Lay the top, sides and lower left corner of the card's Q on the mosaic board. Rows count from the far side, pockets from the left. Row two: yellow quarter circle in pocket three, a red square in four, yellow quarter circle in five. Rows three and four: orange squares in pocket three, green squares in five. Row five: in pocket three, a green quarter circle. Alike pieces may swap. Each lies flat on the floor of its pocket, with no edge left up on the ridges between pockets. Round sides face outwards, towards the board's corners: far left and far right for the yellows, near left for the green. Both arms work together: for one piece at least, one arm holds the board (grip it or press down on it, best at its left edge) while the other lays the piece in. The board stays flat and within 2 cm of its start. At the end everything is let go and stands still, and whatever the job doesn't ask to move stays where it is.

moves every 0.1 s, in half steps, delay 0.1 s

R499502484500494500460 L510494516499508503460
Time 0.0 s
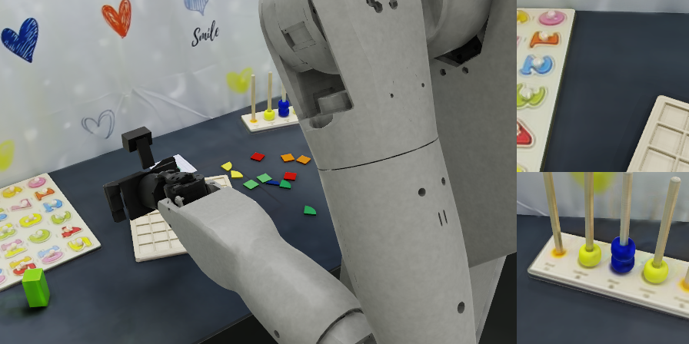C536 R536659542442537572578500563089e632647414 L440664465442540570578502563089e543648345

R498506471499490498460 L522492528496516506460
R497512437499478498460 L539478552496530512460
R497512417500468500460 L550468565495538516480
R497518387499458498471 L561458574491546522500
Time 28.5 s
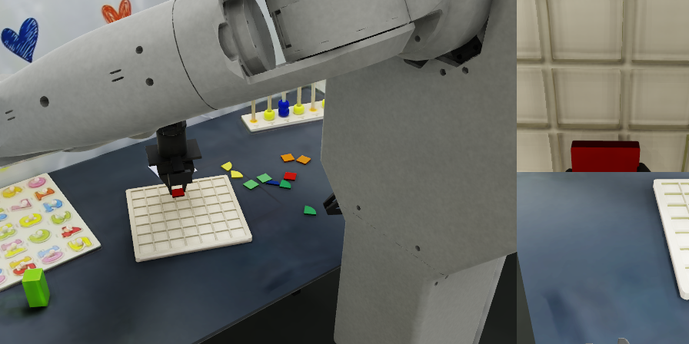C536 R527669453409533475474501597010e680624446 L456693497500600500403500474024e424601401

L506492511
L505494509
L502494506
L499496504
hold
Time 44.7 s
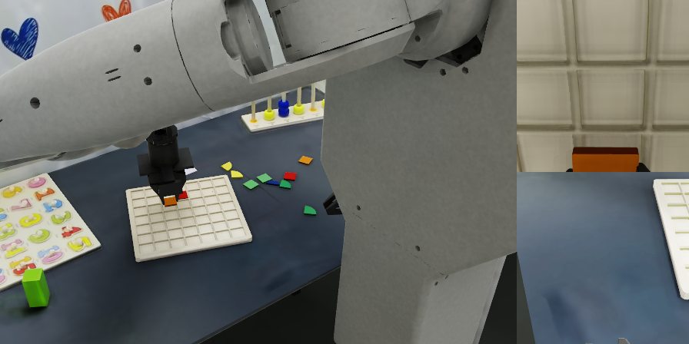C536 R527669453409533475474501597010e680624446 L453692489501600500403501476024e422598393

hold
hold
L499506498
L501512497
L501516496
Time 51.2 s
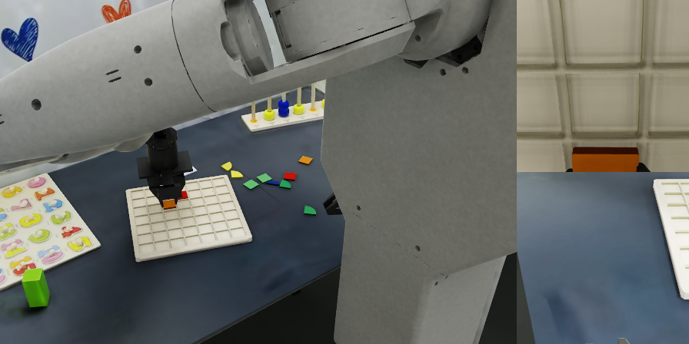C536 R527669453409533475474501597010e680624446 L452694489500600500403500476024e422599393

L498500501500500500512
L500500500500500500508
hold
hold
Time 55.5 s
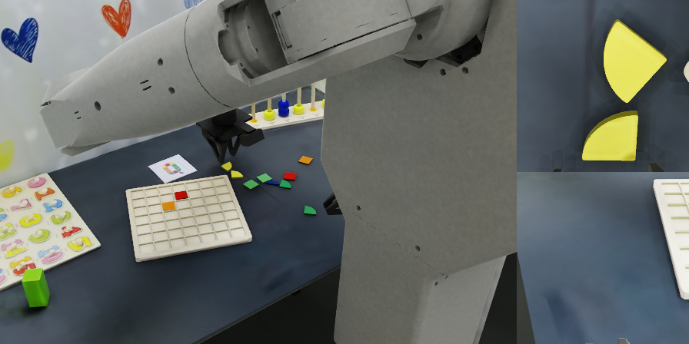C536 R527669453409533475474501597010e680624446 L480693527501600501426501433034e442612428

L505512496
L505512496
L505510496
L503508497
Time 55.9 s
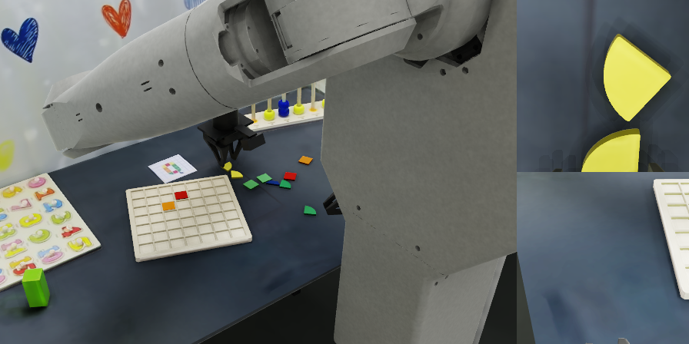C536 R527669453409533475474501597010e680624446 L481695526501600501426501433034e442613428

hold
hold
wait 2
L497502503
L495506504
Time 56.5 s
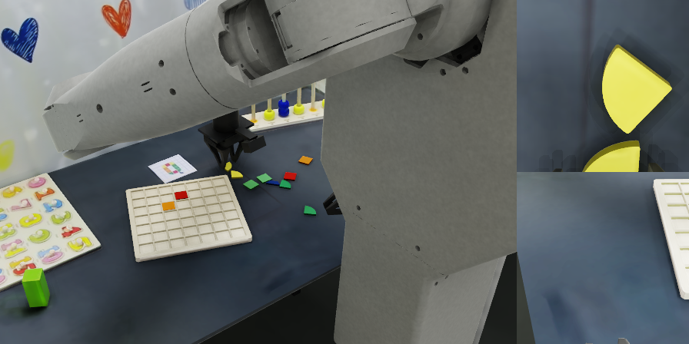C536 R527669453409533475474501597010e680624446 L481696526501600501426501433034e443614428

L497512503
L502514499
L505516496
L505510496
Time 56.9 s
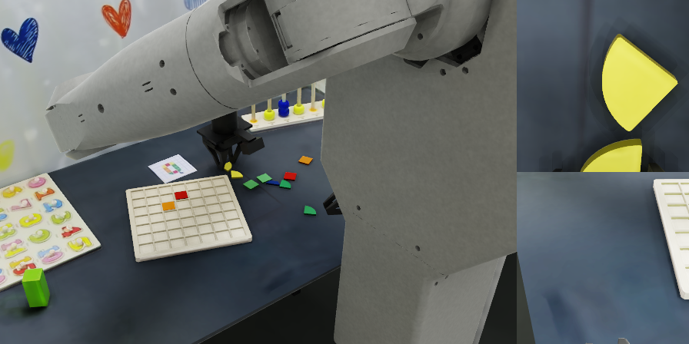C536 R527669453409533475474501597010e680624446 L480697527500600501426501433034e443614428

L505510496
L505510496500500500486
L505510496500500500486
L506510498499500498491
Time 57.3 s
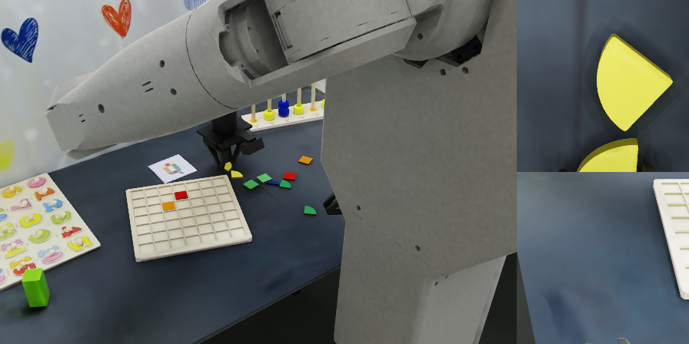C536 R527669453409533475474501597010e680624446 L479697527499600500426499433026e443614429

L510508499
L510508499
L510508499
L510508499
L508510499
L508508499
L510508499
L510508499
L508508499
L510508499
L510508499
L508508499
L508508499
L510508499
L510508499
L510508499
L507502502
L503494503
L503488503
L503482503
L497460497500486500500
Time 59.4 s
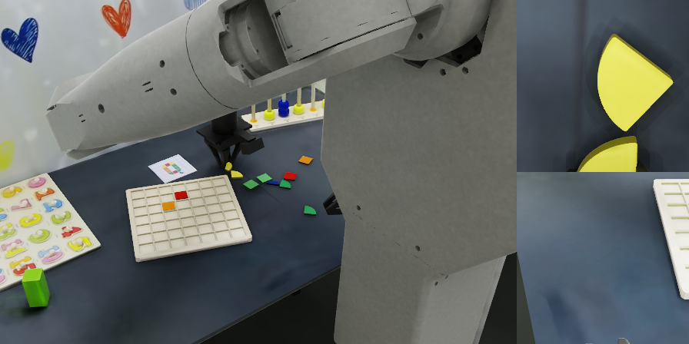C536 R527669453409533475474501597010e680624446 L480697527500600500426500433023e443614428

L492440490501472502500
L476448466500456500500
L455468444501444502500
L442488425497438503500
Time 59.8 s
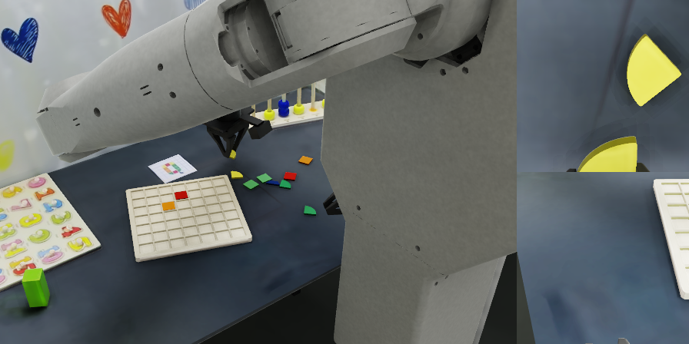C536 R527669453409533475474501597010e680624446 L479686525501600504448504415023e440614422

L447504413494440500500
L454504416495444498500e481516414
L459498423497444499500
L460496433498448501500
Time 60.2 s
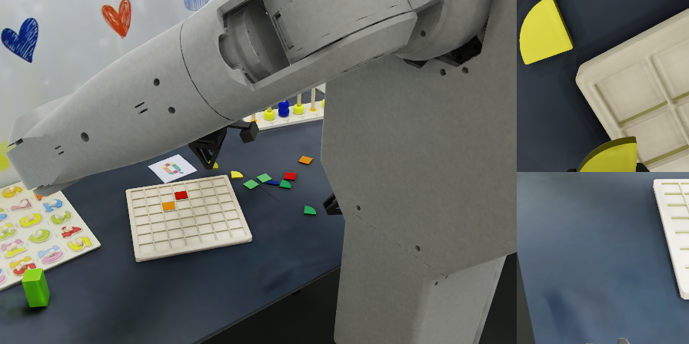C536 R527669453409533475474501597010e680624446 L471687512500600503482503402023e436615410

L463498436496456499500
L470500445496462499500
L475502452497466499500
L479512465497478499500
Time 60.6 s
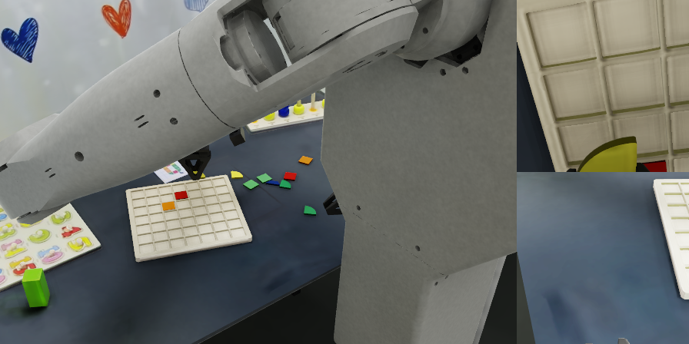C536 R527669453409533475474501597010e680624446 L464687501500600502515502401023e434617398

L486524471497490499500
L492524484
L496520489
L498510494
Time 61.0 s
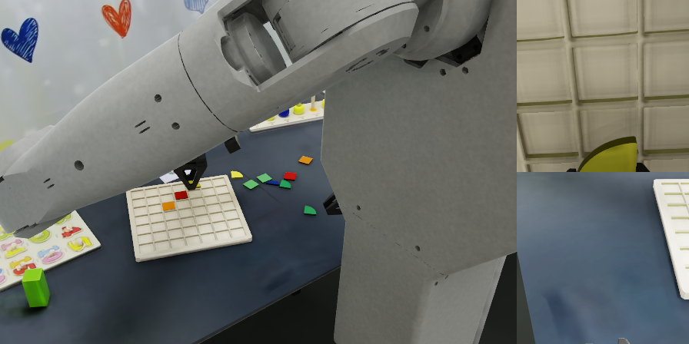C536 R527669453409533475474501597010e680624446 L463691498500600502520502402023e434618394

L497500497
L497496497
L497496497
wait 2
L500504500
L503512501500504500500
L502510499
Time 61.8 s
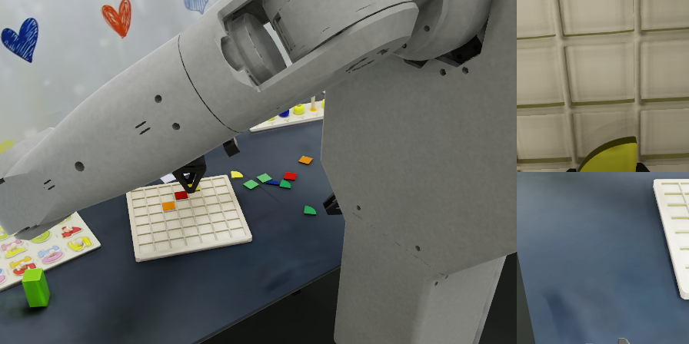C536 R527669453409533475474501597010e680624446 L462692498500600501519501402023e434618394

L501512497
L504512501
L503512501
L504508501
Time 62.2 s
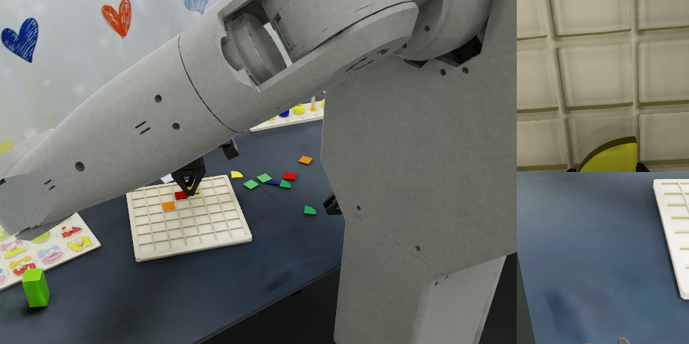C536 R527669453409533475474501597010e680624446 L462694498500600501519501402023e435618394

L503504501
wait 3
L503500501
hold
L503500501
L503500503
hold
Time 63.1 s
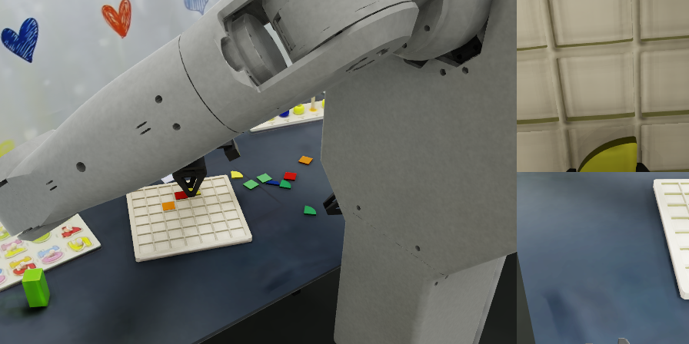C536 R527669453409533475474501597010e680624446 L463694498500600501518501402023e435619395

hold
hold
hold
hold
L497500499
L497500497
L494500496
L494500496
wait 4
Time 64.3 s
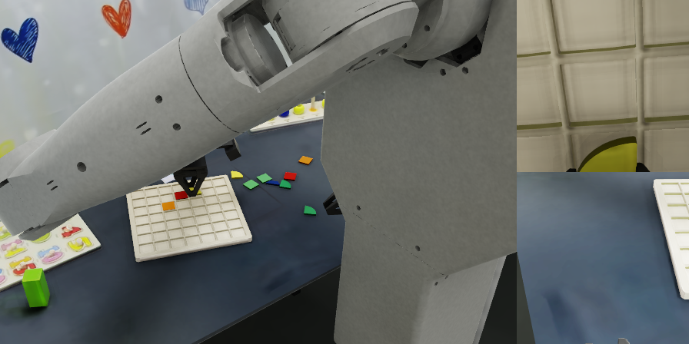C536 R527669453409533475474501597010e680624446 L463694498500600501518501402023e435619395

hold
hold
L500500500500500500513
L499500498500500500513
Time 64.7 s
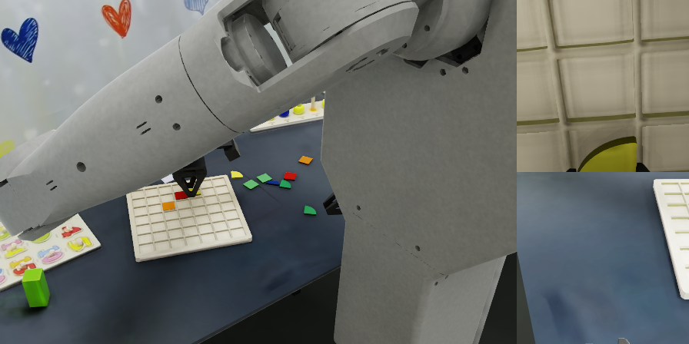C536 R527669453409533475474501597010e680624446 L463694498500600501518501402026e435619395

L500500500500500500509
hold
hold
hold
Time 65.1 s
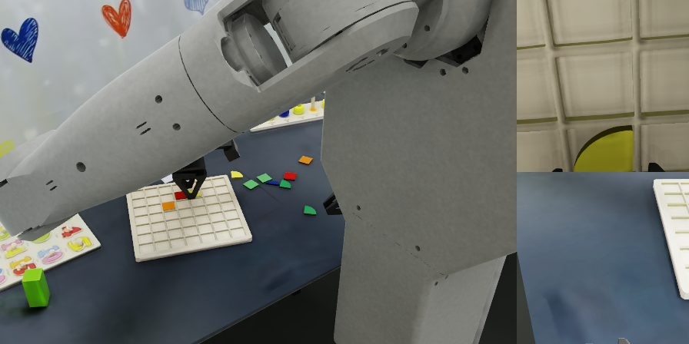C536 R527669453409533475474501597010e680624446 L462694498500600501518501402034e435619394

L502492499
L502484499
L500462500
L496442501
L495456504
L491476510
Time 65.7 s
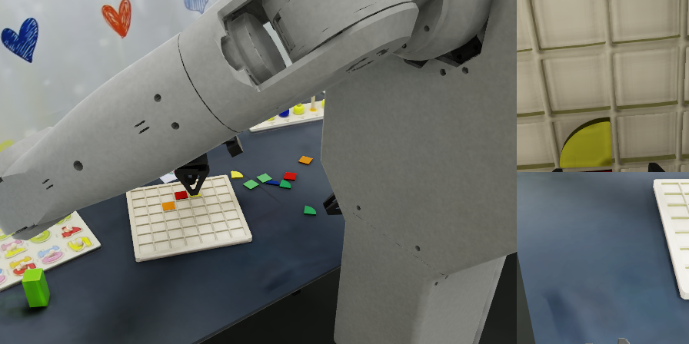C536 R527669453409533475474501597010e680624446 L464689497501600500517500402034e434618394

L497494503
hold
hold
hold
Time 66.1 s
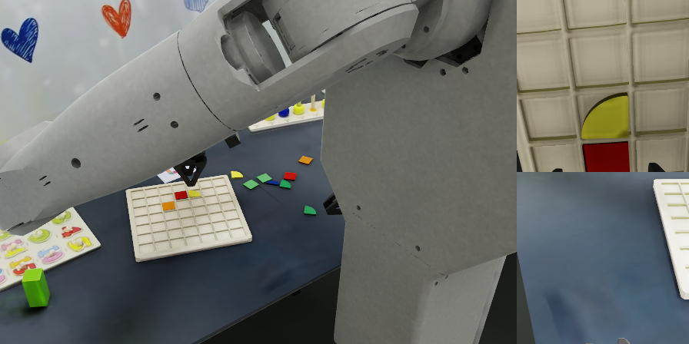C536 R527669453409533475474501597010e680624446 L463686498500600502518501402034e433616394

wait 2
L503500503500508500500
L509500507500516500500
L518500515500532500500
L521498524500544500500
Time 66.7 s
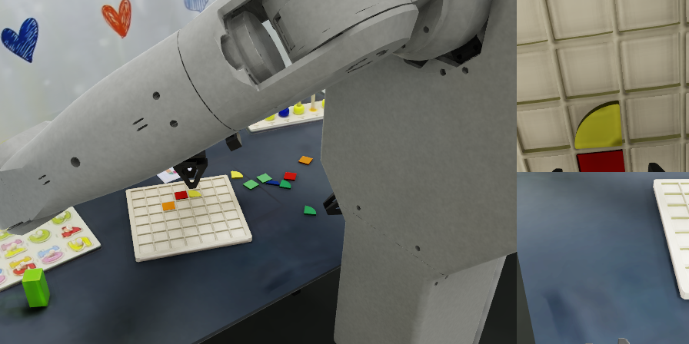C536 R527669453409533475474501597010e680624446 L464688497501600500507500400034e433616396

L529494536502556499500
L535492539503562501500
L535492539503564501500
L533492540502562499500
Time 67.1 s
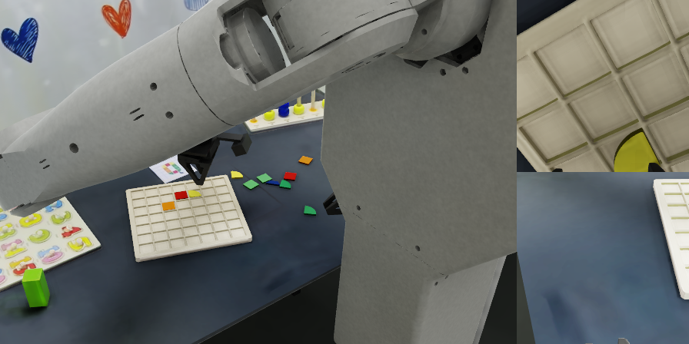C536 R527669453409533475474501597010e680624446 L470688502501600500466500406034e433614402

L531494540502562499500
L531494540503562501500
L534494537503562501500
L536492538503564501500
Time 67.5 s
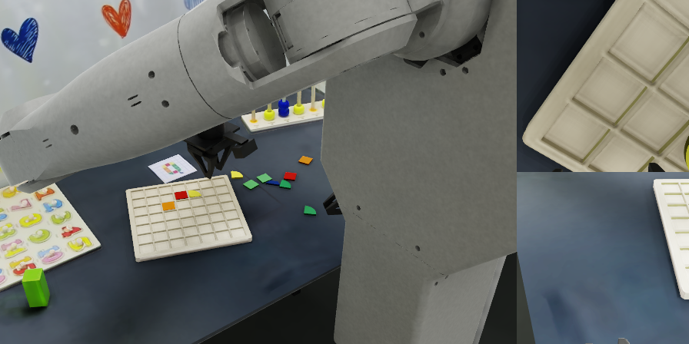C536 R527669453409533475474501597010e680624446 L476688508501600500429500430034e433612410

L535492539503562501500
L532492538502560499500
L531494534500556500500
L526496531501550502500
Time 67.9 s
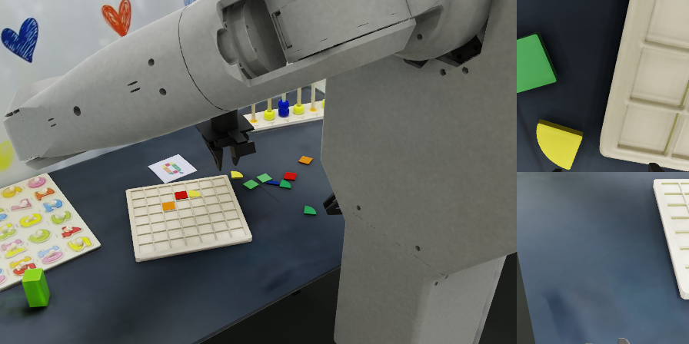C536 R527669453409533475474501597010e680624446 L482687513501600500408501461034e434610417

L522500528503542501500
L520506523502538499500
L513518514500524500500
L510528509499514503500e507490527
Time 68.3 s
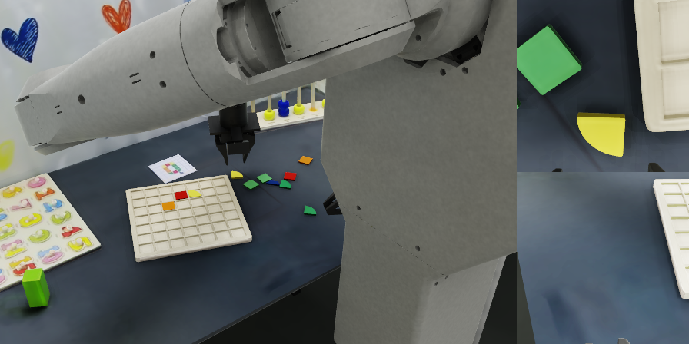C536 R527669453409533475474501597010e680624446 L486688517501600501401501488034e436608423

L509526507500506500500e504488524
L504518507
L498502513
L499498509
